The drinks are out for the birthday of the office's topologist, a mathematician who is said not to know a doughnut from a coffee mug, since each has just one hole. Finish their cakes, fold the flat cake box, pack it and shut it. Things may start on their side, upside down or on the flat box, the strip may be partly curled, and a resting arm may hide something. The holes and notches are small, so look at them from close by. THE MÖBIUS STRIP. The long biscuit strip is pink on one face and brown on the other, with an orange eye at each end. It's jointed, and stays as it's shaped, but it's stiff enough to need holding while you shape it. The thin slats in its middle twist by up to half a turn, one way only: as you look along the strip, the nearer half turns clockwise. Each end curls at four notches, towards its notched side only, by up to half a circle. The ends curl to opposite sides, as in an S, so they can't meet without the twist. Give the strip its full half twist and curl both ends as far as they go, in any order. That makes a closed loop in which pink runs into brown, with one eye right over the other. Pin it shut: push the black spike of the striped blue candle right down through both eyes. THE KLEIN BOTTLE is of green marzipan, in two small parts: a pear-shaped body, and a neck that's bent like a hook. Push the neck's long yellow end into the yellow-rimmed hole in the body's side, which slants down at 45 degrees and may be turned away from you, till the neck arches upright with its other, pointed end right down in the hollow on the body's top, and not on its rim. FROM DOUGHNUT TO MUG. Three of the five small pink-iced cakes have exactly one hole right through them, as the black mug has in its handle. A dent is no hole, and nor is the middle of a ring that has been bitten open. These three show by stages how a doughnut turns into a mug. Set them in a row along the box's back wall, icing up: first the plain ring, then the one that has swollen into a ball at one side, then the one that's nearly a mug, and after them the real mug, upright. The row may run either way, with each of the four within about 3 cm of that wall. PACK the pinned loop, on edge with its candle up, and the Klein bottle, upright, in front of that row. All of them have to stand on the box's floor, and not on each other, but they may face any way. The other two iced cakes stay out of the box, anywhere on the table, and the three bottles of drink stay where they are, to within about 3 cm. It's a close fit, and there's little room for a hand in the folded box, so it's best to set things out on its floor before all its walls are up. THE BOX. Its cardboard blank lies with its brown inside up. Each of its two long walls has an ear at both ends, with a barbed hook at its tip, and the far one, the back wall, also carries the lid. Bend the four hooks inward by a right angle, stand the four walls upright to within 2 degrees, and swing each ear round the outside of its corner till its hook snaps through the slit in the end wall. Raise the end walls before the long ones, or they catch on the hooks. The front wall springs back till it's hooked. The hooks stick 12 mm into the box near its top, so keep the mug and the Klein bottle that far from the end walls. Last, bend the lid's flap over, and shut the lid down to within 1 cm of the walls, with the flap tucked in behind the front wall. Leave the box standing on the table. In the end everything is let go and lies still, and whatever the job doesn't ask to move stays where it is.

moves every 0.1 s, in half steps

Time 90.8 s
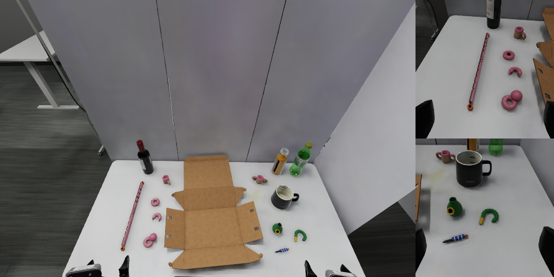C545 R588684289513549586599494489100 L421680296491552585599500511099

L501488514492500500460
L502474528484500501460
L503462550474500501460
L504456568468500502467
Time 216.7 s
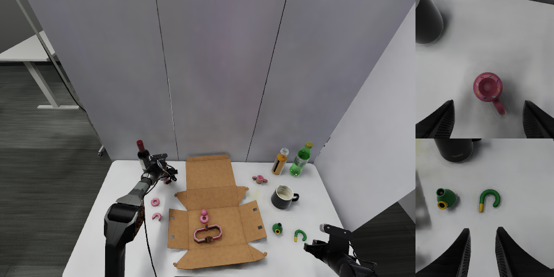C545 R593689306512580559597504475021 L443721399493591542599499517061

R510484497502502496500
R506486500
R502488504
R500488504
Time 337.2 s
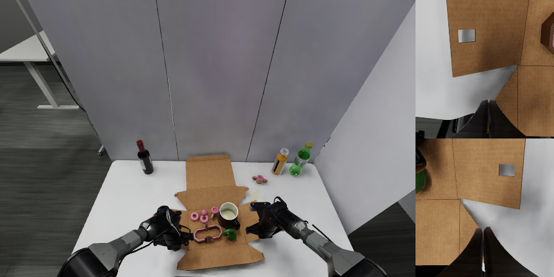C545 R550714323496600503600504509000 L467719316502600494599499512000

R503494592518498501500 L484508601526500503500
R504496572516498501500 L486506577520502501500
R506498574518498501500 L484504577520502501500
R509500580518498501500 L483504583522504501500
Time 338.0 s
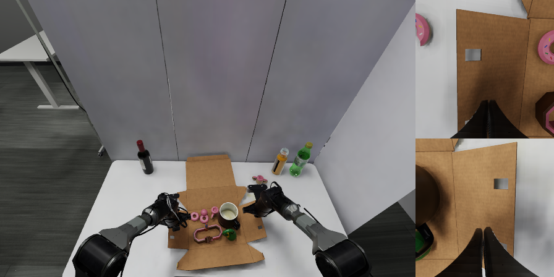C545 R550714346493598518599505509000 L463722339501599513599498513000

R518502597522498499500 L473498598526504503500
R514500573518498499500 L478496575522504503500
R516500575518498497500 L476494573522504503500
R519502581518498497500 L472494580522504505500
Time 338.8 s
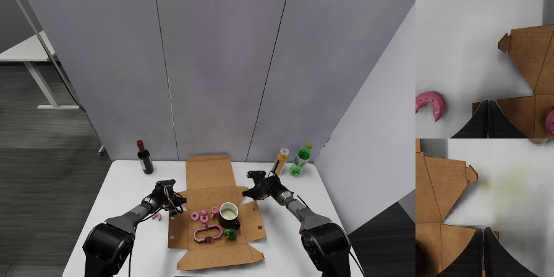C545 R553718369494594532599504509000 L457722361498595530599498512000

R524510577518498497500 L470494574522504505500
R521506561514498497500 L475492559518504503500
R519508549512498495500 L479498549516506503500
R516510541512498495500 L482500543514506503500
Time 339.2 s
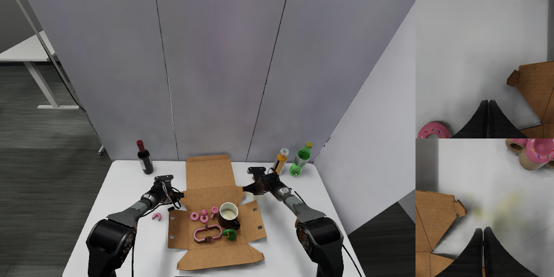C545 R555720377494593536600502509000 L454723369498593537599498511000

R516512539512498497500 L482504541512504503500
R516508535512498497500 L484502537512504503500
R516504531510498497500 L486500531510504503500
R513504525508498498500 L489500525510504503500
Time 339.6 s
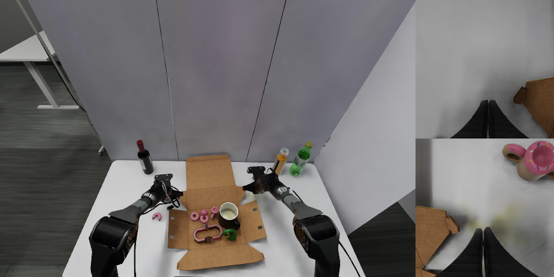C545 R556723380495592539600502509000 L452725372497592539599499510000

R513506521508498498500 L491502521508504502500
R511508517508498498500 L491506519508502502500
R511510517508498498500 L491508517508502502500
R511508513506498498500 L491506515506502502500
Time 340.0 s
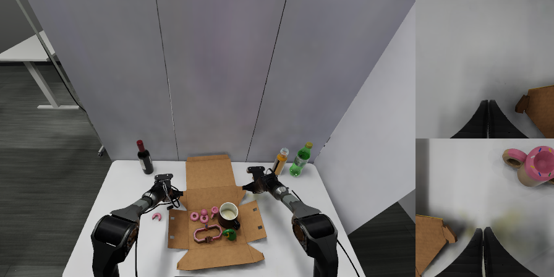C545 R556725382494591540600502510000 L452726374497591541600499510000

R513504509 L491502511
R512500507 L490500507
R512498507 L492498506
R510498507 L492498508
R510498507 L492498506
R510498507 L492496508
R510498507 L492496508
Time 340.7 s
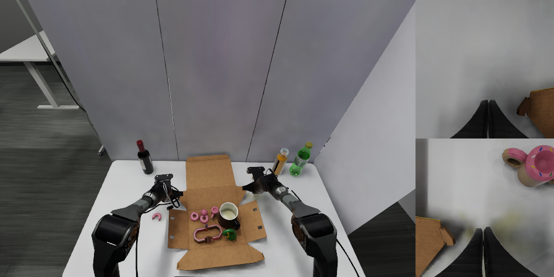C545 R556726382495591540600502510000 L452727374497591541600499510000

R510498507 L492496508
R510498505 L492496508
R506500502 L492496508
L494496506
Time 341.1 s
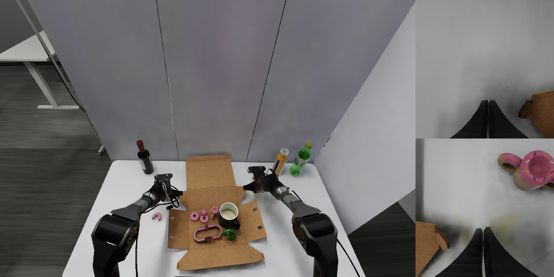C545 R557726383495591542600501510000 L451727375497591542600499510000

L496498502
hold
hold
hold
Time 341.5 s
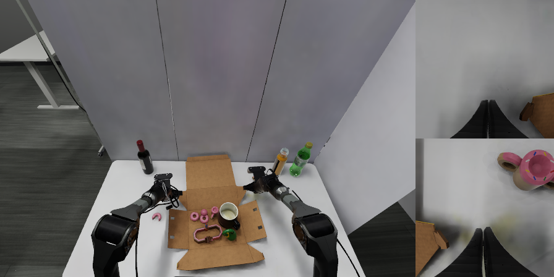C545 R557726383495591542599501510000 L451727375497590543600499509000

hold
hold
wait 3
R490496499 L512498501
R480496497 L522496501
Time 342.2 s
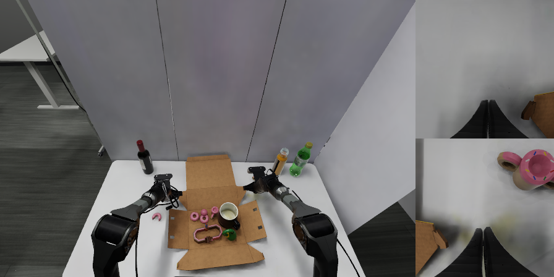C545 R557726383495591542599500511000 L451727375496590543600500509000

R468494494 L532496500
R461492492 L540494500
R468494494 L532496500
R472492494 L526500499
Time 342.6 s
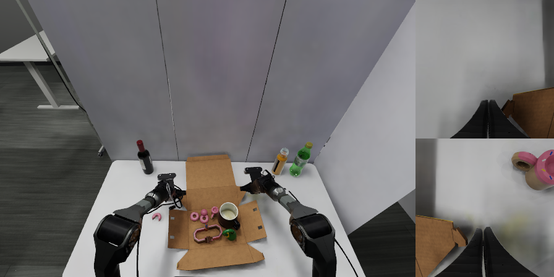C545 R553726382495591542599500511000 L456726375497590544600499509000

R476492493 L524502497
R474490493 L524502497
R476490495 L522502497
R476490497 L524502499
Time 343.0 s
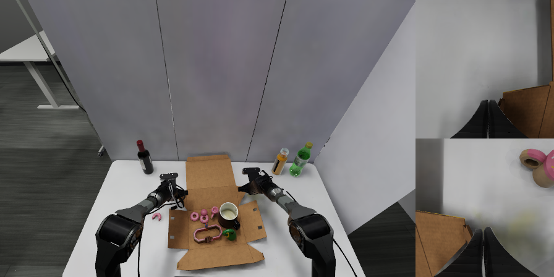C545 R550726381496591542599500511000 L458725375497590544600499509000

R474490497 L526502499
R472490498 L526502501
R478492497 L520504499
R486494499 L512504499
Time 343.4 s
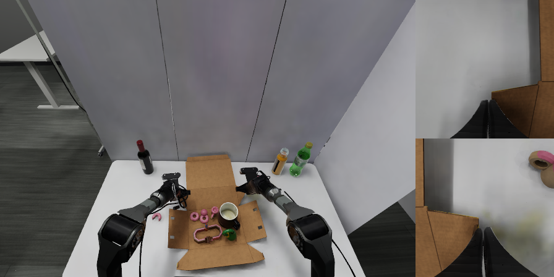C545 R548725381496591542599500511000 L460725375497590544600499509000

R490496499 L510504499
R490496499 L510504499
R490496499 L510504499
R490496499 L510504497
R492496498 L510504497
R492496498 L508504498
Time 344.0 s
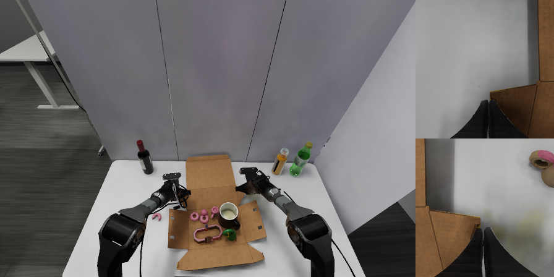C545 R547725381496591542599500510000 L461725375496590544600500509000

R494498500 L506504500
R494498500 L506502500
R496498500 L504502498
R496498500 L504502498
R496498500
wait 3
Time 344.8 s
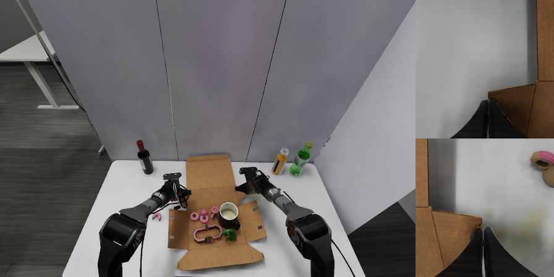C545 R547724381496591542599500510000 L461726375496590543600500509000

hold
hold
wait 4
R502484498 L498482498
R504464496 L496464496
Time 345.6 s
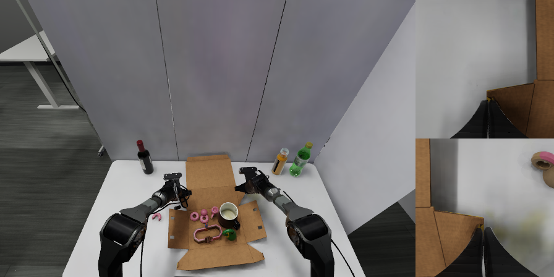C545 R547724381496591542599500510000 L461725375496590543600501509000

R519446487498500500500 L489448485498500498500
R533434478498500500500 L482432473
R550448461494498498500 L473442453496500494500
R565468446490500497500 L462462436492500494500
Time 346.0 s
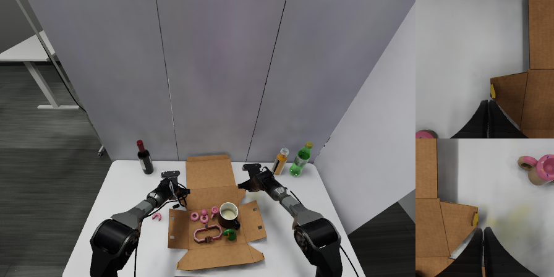C545 R550714377495591541599500511000 L460717370497591541600499508000

R569488442488500497500 L460480430488500497500
R566504436486500497500 L458496426486498497500
R564514432484500497500 L460506424486498499500
R564520426482500497500 L459514420484498499500
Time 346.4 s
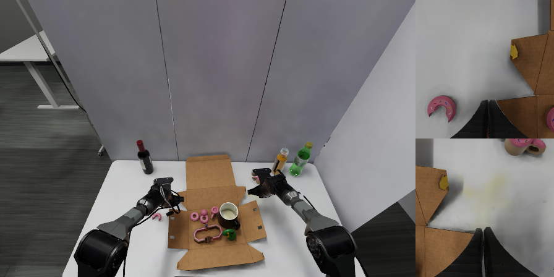C545 R560714367497594534599499511000 L454717359498594534600499508000

R549516443486500499500 L469510440488498499500
R543520443486500499500 L473514441488498499500
R539522444486500499500 L475516443488500499500
R537524442486500499500 L475518443488500499500
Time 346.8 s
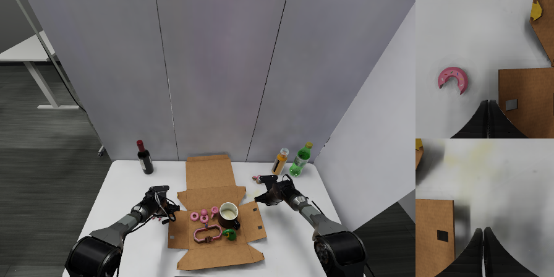C545 R566717359498596527599499511000 L450720349498596527600500508000

R535522448486500499500 L477516449490498499500
R526516462490500501500 L482510463494498498500
R522514467492500500500 L484508471494498498500
R518514469492500500500 L487506477
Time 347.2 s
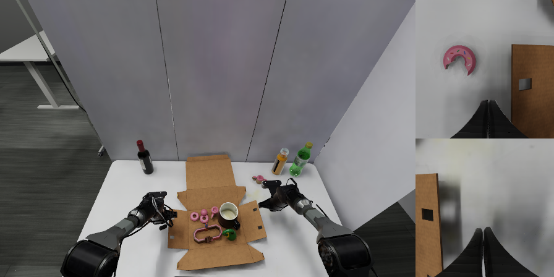C545 R569719353498598522599500511000 L448722343497598522600501508000

R516514471492500500500 L489506477496498496500
R515512475494500500500 L489504479
R515510477494500500500 L491504482498498498500
R515510477494502500500 L491502482498498498500
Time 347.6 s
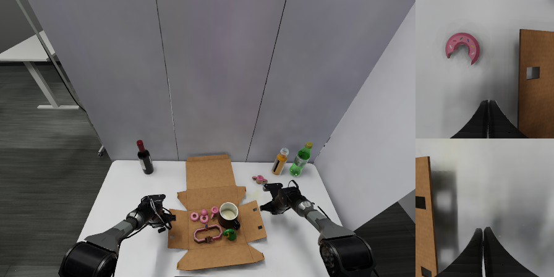C545 R571721350498598519599500511000 L447724340498598519600501508000

R515510477494502500500 L491502484
R515510479494502500500 L491502484498498498500
R513508483 L493500490
R509504487 L496498494
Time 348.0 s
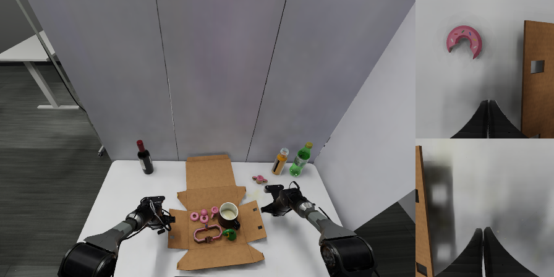C545 R572722348498598518599500511000 L447725338497598518600501508000

R507504490 L496498496
R507502490 L496498496
R507502490 L496498496
R507504490 L496498496
R507504490 L496498496
R507504490 L496498496
R508504492 L498498498
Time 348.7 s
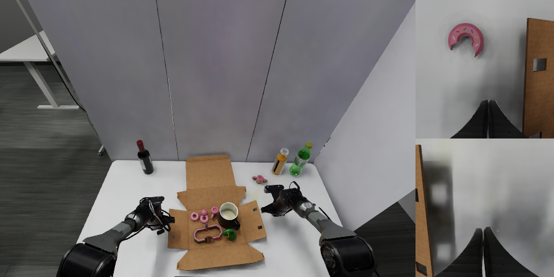C545 R572722348498598518599500511000 L446725338498598517600501509000

R508504492
R508504492
R508502492
R508502492
R506502492
R506502492
R506502492
R506502494
R504502494
R504502494
R504502494
R504502494
R504502494
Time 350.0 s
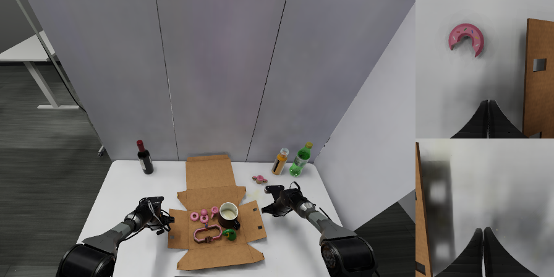C545 R572722348498599517599500510000 L446724338498598518600500509000

R504502494
R504500496
hold
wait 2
R500500500500500500540 L500500500500500500526
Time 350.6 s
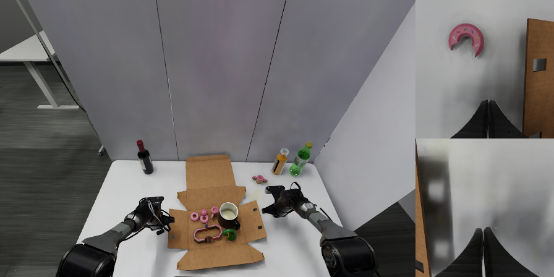C545 R572722347498599517599500510005 L446724338498598518600500509005

R500500500500500500540 L500500500500500500526
R500500500500500500540 L500500500500500500516
R500500500500500500536
R500500500500500500522
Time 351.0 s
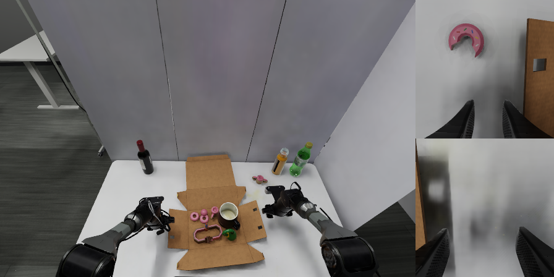C545 R572722347498599517599500510061 L446724338498598518600500509025

R500500500500500500509
hold
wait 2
R500512500 L500510500
R500522500 L500522500
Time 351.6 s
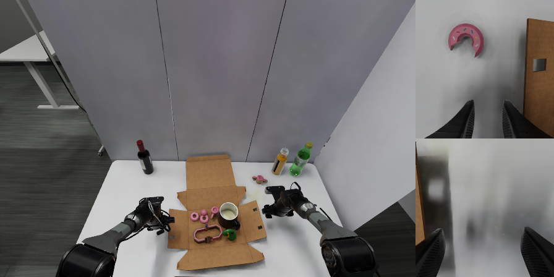C545 R572722347498599516599500510066 L446725338498598518600500509025

R496534500 L504532500
R492542502 L508540500
R484536503 L516534499
R476526503 L524522501
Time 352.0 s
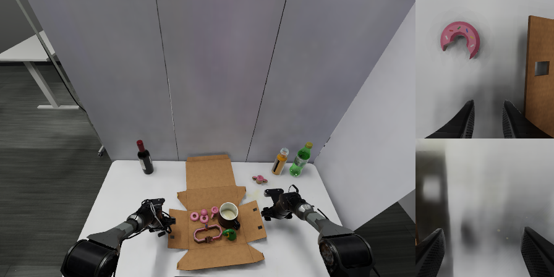C545 R572727346498599516599501510066 L448729338499598519599499510025

R464504502 L534500500
R456488500 L540482504
R450476499 L546468505500504502500
R446464499 L550462505
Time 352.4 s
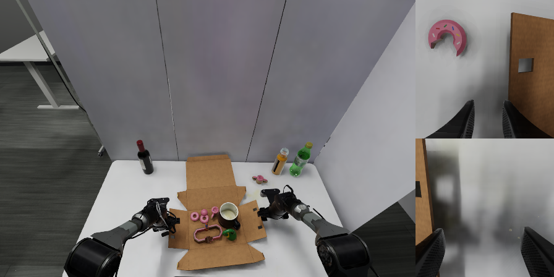C545 R568725346499599516600499510066 L452727338497598517600501510025

R432460500 L565460508
R422462496 L577458510
R414472497500496504500 L589464509504502494500
R408480495500496506500 L597472511504502492500
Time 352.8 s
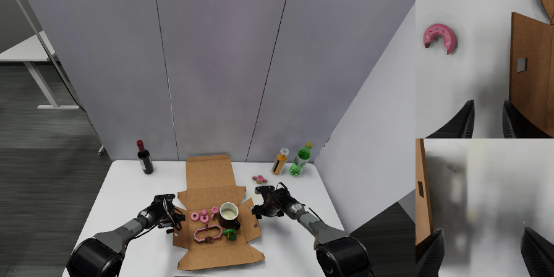C545 R560719345500599516599498510066 L458720339495598517600504509025

R410490495500498506500 L599482510504502492500
R414498495 L587494507502502494500
R430506496 L564502504
R442512497 L554508503
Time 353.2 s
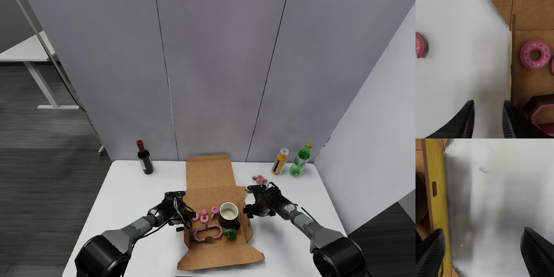C545 R551716345499599517599499511066 L468717340497598519600501508025

R450514499 L548510501
R468516500 L530510500
R482516501 L514508501498500498500
R490512503 L508508500
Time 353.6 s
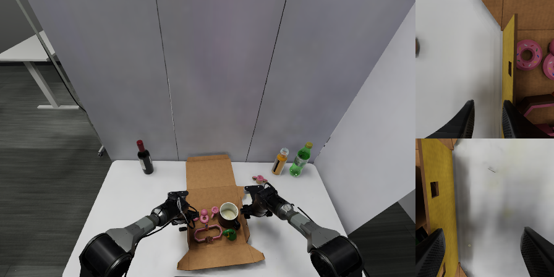C545 R548716345499599517599500510066 L471718340498598519600501509025

R494512502 L504508500
R500512504 L498508500
R506512504 L492508498
R508510504 L488508499
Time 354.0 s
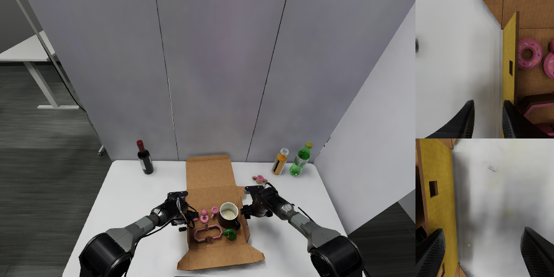C545 R549717344498599516599500511066 L471719340498598518600500508025

R506508504 L492504498
R502506506 L496500500
R498506506
R496506504
R498506504
R498506504
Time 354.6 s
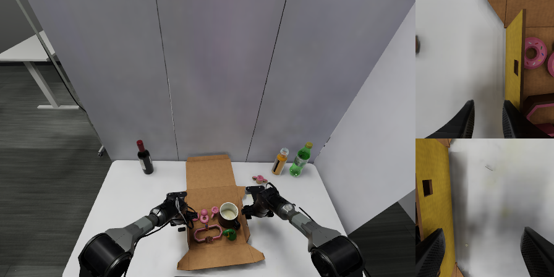C545 R550717344498599516599500511066 L470719340498598518600500508025

R498504504
R496504506
R496504506
R498504506
R496504506
R496504506
R496504506
R504486508 L496482500
R511470511504500502500 L494466498502498500500
R508446528506502508500 L504452498504500500500
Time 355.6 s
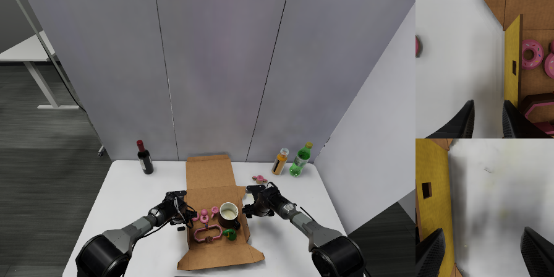C545 R550716345497599517599501511066 L470716340499598519600499508025

R498426540511504515500 L516448497506500502500
R483426553513506521500 L524464501508500502500
R471432560513506525500 L532482500510500501500
R465442560513506525500 L528492500510500503500
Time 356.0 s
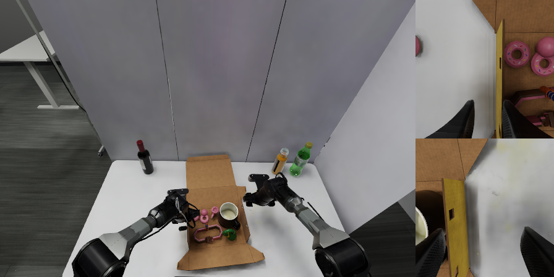C545 R548704354487596524599512507066 L473711340499597522600499509025

R463452562512506527500 L524506503508500502500
R462460564510508530500 L520518507508500502500
R463466562510506530500 L516526507506500502500
R460468568508508532500 L510538503
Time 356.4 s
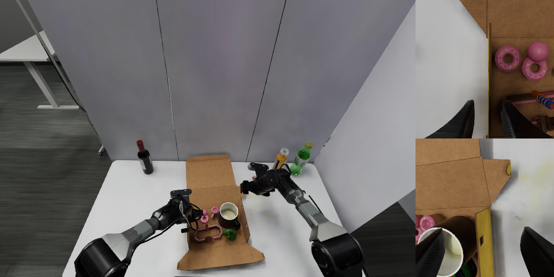C545 R542697363473591530596527504066 L476712341499596527600498509025

R458470576508508536500 L506546500
R466474568508506532500 L504542498
R468482570506508534500 L502538498
R466490578506508538500 L502536500
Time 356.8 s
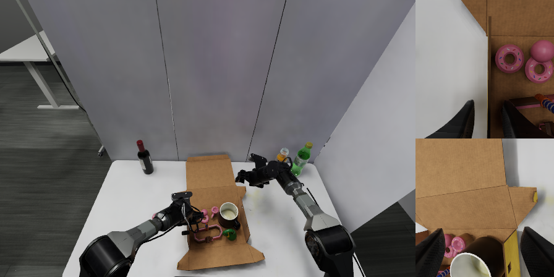C545 R537694374457584533589545501066 L476717341499596527600498510025

R474494564506508530500 L502530500
R478508565502508532500 L502522498
R478518571498510536500 L500516498
R483516559500508530500 L500514498
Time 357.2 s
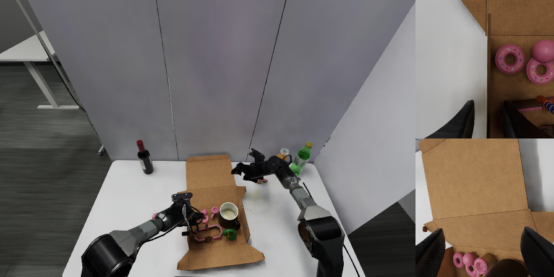C545 R533697384444575535579561496066 L476718341499596527600498510025

R489528559498510528500 L500512498
R491538561498512530500 L500512498
R493536558498510528500 L500514498
R497546558495512526500 L500514498
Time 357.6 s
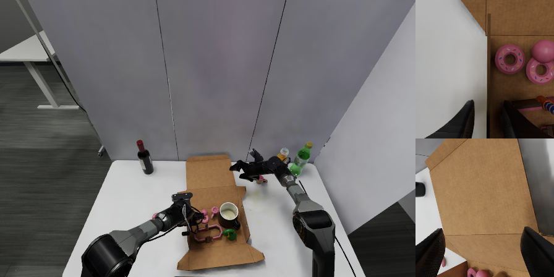C545 R532704392435567536569572489066 L476718341499596527600498510025

R499544554495510524500 L500512498
R499542548497510522500 L500512498
R500528534499508514500 L500514498
R502522528501506512500 L500514498
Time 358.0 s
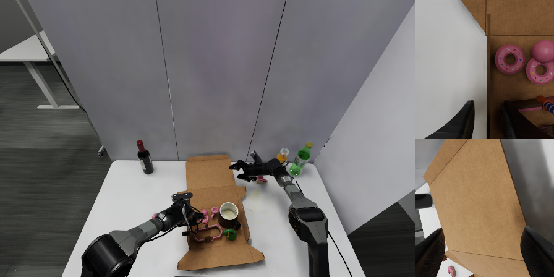C545 R532711398430561537560578483066 L476718341499596527600498510025

R502518528501506510500 L500512498
R502518528501506510500 L500512498
R503520524500504508500 L500512498
R503514520502504506500 L500512498
